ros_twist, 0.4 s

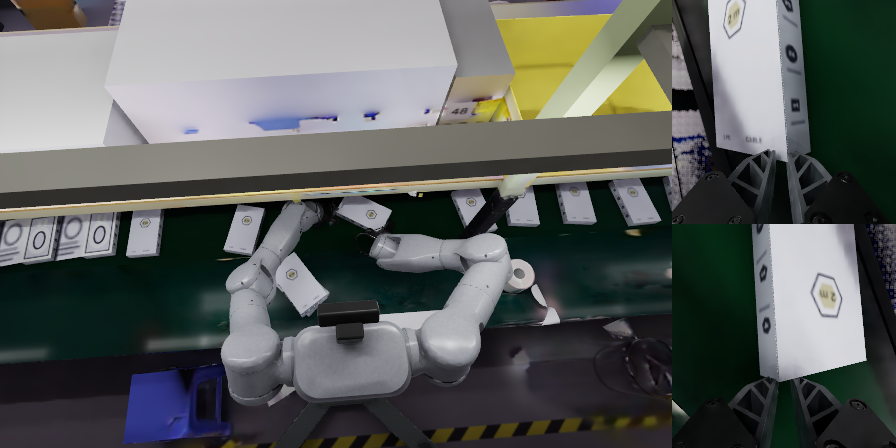R 465 -177 17, 60 -10 -79, 65 -52 56, 8. L 576 -11 19, 41 -55 -73, -58 46 -67, 7. Camera -49 25 1273, 41 -2 -91, -7 -100 -1

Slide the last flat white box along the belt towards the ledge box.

right_twist: {linear: {x: -0.063, y: 0.079, z: -0.001}, angular: {x: 0.06, y: 0.00, z: -0.45}}
right_gripper: {position: 0.007}
left_twist: {linear: {x: -0.002, y: 0.020, z: 0.000}, angular: {x: -0.01, y: -0.04, z: -0.42}}
left_gripper: {position: 0.007}
